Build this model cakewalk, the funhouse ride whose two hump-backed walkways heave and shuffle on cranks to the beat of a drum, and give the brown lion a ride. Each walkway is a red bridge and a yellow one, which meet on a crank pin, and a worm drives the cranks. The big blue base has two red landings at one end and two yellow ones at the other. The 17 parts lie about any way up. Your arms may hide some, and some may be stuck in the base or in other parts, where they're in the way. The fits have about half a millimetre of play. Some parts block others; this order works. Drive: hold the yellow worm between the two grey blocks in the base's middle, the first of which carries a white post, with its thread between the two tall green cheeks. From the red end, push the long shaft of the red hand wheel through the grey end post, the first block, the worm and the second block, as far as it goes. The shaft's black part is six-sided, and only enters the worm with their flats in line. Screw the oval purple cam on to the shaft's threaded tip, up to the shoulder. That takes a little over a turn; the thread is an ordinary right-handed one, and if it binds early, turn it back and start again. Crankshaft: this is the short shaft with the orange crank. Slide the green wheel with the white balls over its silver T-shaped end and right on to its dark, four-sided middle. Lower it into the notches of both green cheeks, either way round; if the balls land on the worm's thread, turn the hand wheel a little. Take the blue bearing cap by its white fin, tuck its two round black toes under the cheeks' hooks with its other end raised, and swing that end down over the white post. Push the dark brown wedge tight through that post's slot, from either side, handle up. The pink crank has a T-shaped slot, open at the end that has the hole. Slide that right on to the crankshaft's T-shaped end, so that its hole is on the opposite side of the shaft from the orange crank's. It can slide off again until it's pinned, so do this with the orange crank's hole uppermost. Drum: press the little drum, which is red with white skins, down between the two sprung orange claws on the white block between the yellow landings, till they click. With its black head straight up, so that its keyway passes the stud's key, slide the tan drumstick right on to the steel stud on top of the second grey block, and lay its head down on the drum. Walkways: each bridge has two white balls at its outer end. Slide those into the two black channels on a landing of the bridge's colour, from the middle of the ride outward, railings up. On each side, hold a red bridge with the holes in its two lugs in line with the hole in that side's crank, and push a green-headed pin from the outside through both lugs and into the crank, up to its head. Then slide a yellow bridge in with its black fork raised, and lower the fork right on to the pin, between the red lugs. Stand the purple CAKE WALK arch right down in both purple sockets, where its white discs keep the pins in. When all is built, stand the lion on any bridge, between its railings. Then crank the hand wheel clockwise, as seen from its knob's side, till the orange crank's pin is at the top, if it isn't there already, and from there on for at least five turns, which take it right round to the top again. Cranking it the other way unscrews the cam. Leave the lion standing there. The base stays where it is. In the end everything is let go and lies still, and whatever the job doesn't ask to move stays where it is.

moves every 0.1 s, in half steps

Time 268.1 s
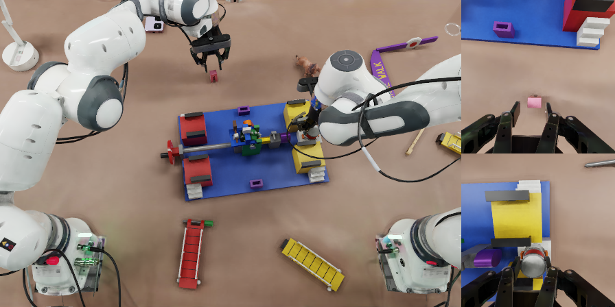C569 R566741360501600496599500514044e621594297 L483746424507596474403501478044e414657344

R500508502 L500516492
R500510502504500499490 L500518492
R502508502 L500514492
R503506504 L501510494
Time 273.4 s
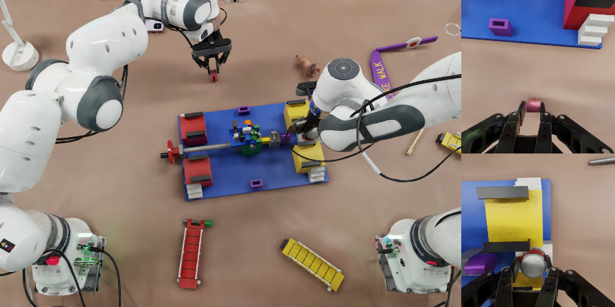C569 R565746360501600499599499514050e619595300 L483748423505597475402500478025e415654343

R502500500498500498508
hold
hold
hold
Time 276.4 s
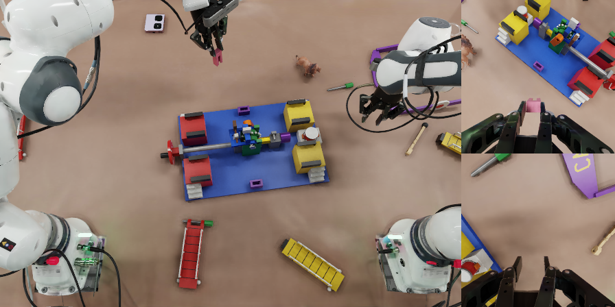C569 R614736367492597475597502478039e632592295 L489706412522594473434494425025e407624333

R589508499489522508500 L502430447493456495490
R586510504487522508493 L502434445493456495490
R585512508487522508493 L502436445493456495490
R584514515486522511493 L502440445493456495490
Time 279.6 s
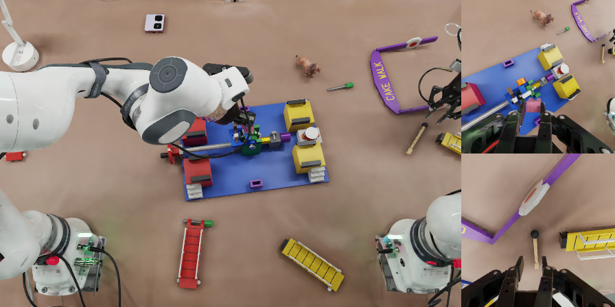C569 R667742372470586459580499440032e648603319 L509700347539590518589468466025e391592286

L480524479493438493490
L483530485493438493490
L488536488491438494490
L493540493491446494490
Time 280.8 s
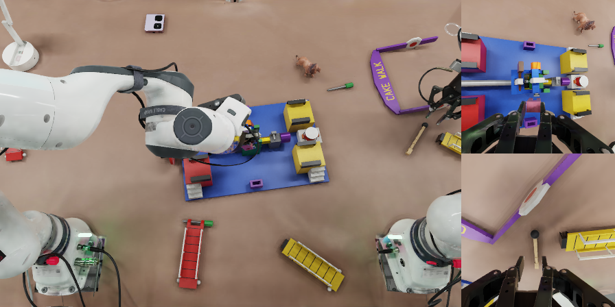C569 R667742372470586459580500440032e648603319 L510716340530591528594466510025e397595291

L503500516501492496490
L505500517501492496490
L505498517501492496490
L503494516501492496490
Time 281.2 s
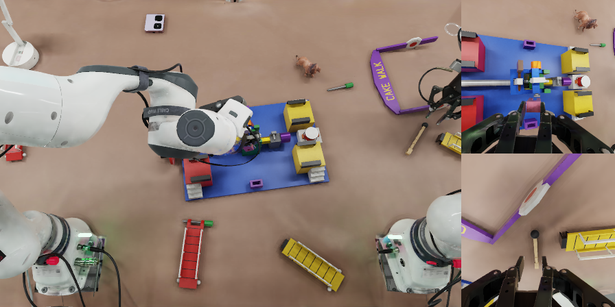C569 R667742372470586459580500440032e648603319 L510718340529591528594467510025e399595293

L501490516501492494490
L501488514501492494490
L499484514501494496490
L499484514501494496490
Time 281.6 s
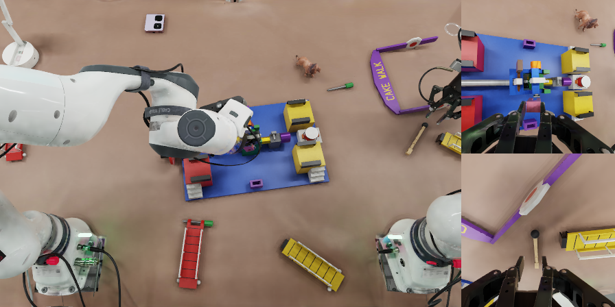C569 R667742372470586460580500440032e648602318 L511719340530591528594467510025e399596294

L499484514501494496490
L499484514501494496490
L496486513501494496490
L496486513501494496490
L498486511501494496490
L498486509501494496490
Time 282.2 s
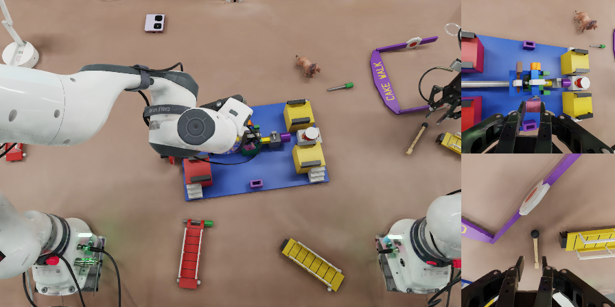C569 R667742372470586460580500440032e648602318 L511718341530591528593466511025e399596294

L497486507501494496490
L497488507501494496490
L497488507502494498490
L496488509
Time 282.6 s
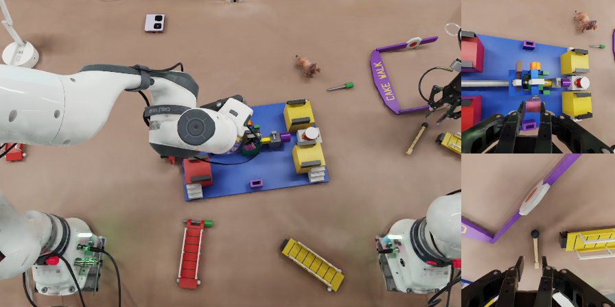C569 R667742372470586460580500440032e648602318 L511718341530591528593466511025e399596294

L496488509
L496488509
L496488509
L496488509
L495488507
L495490505
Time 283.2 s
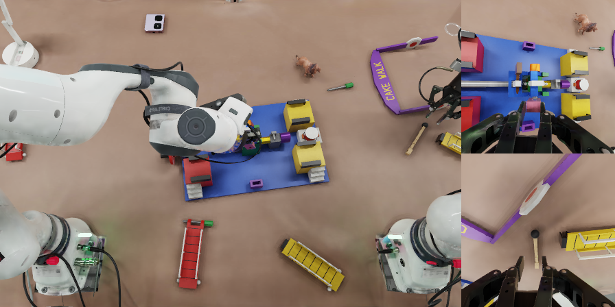C569 R667742372470586460580500440032e648602318 L511718342530591529593465513025e399596293

L494490503
L494492501
L494492501
L494494499
L494494499
L494494499
L494494499
L494494499
L494494499
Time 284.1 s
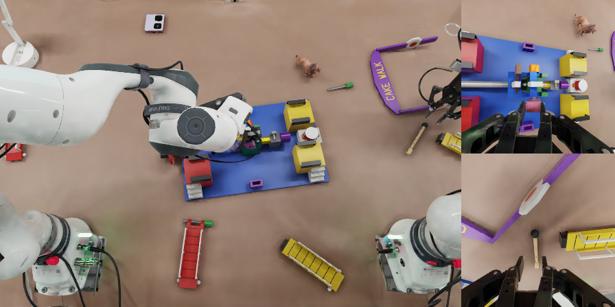C569 R667742371470586459580500440032e648602318 L511717342531591529593465513025e399596293

L494496499
L492500500
L491502498
L491504498
L491504498
R494516489 L491508498
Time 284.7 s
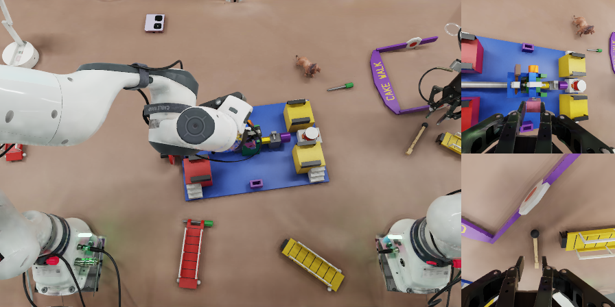C569 R667742371470586459580500440032e648602318 L511716342531590529593464513025e399595293

R486534478 L493510497500500500490
R483548473 L493514497
R479554475 L495518495
R483544487 L497518494500500498490
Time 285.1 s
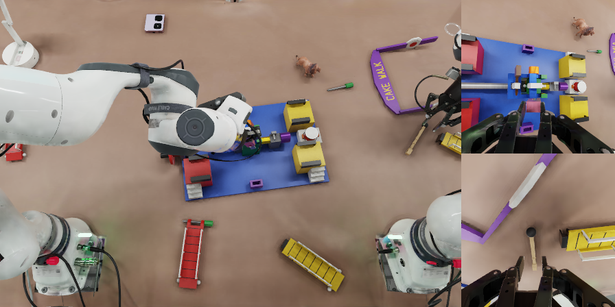C569 R665747366470586459580499440032e648602318 L511716343531590531592464513025e399595293

R484540493 L499518494
R487540498 L499520492
R490534502 L501518494
R492538501 L501520494
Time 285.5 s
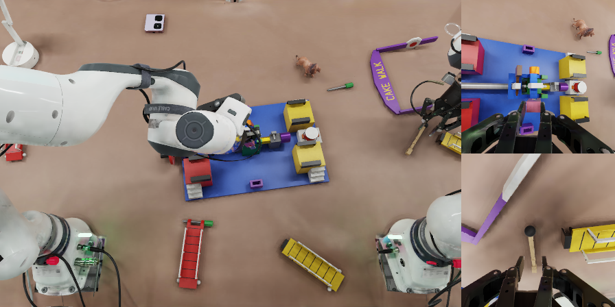C569 R663750364470586459579499439032e647603319 L511717343531590532592464513025e399595293

R493538503 L501520494
R493540503 L501520494
R495536505 L501520494
R495536505 L503520493
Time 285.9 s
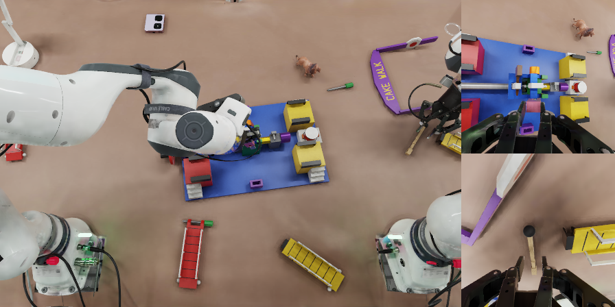C569 R662752363470586459579499439032e647603319 L511717343531590532592464513025e399595293

R495538505 L503522493
R495538505 L503520495
R495540505 L505518495
R495536507 L505514495
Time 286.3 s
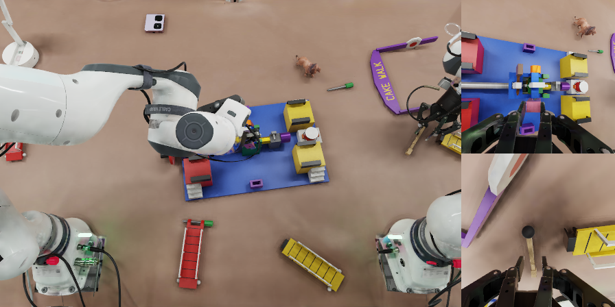C569 R662753362470586459579499439032e647603320 L511719342531590531592464513025e400596294

R496530511 L506512497
R498526511 L506510497
R498524513 L506510497
R498524513 L506510497
R498524513 L506510497
R498524513 L506510497
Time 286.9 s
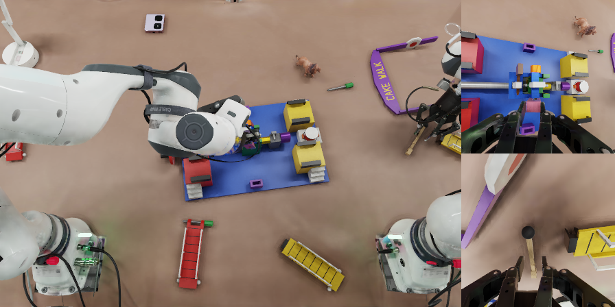C569 R661754362470586459579499439032e647604320 L511719342531590531592464513025e400596294

R498524513 L506510497
R500522510 L504508497
R501516508 L504506499
R503510507
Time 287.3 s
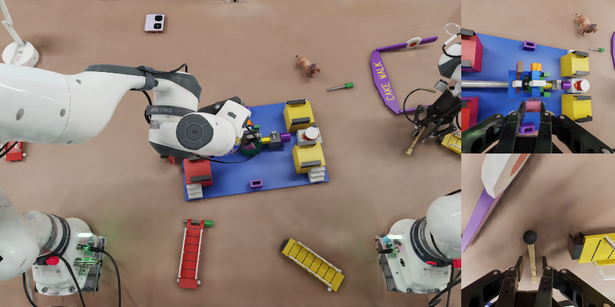C569 R661757362470586459580499440032e647605322 L511720342531590530592464513025e400596294

R504502509
R504498509 L502498502
R501494508 L502496502
R501494506 L502498502
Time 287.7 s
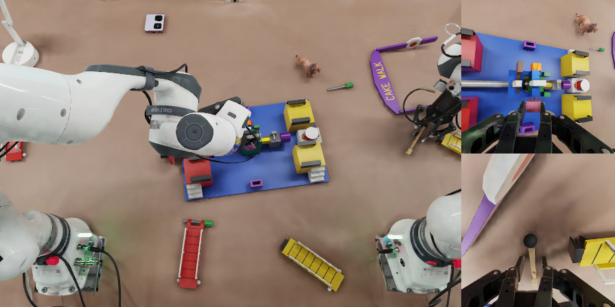C569 R661758363470587460580499440032e647605323 L511720342531590530592464513025e401596294

R501494504 L502498502
R500496502 L502498502
R500496500 L502498502
R500496500 L502498502
R500496500 L502498502
R500496500 L502498502
R500496500 L502498502
R500496500 L502498502
R500496498
R500496498
R500496498
R500496498
R500496498
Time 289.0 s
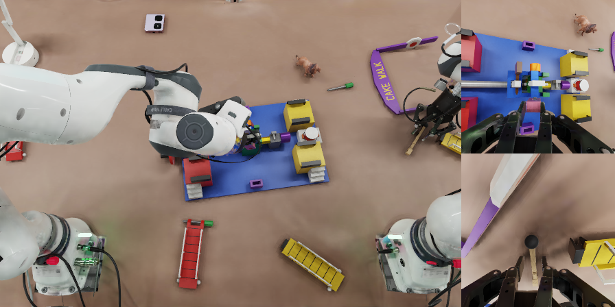C569 R661757364470587460580500440032e647605323 L511720342532590530592463513025e401596294

R497496496498500502468 L500502500
R499496496498500500468 L500504502
R500498498498500500468 L502506502
R500498498500500500481 L502508502
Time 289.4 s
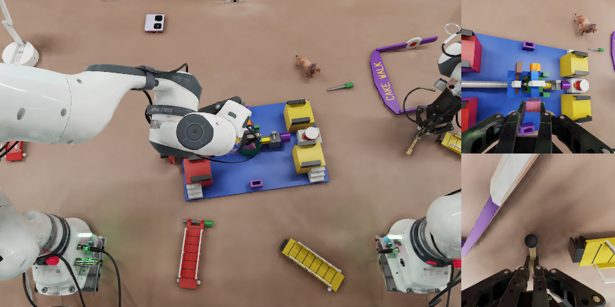C569 R661757364470586460580500440007e647605323 L511720342532590530592463512025e401596295

R500498498500500500493 L504510501
R500498498500500500493 L504510501
R500498498500500500493 L506510499
L506510499
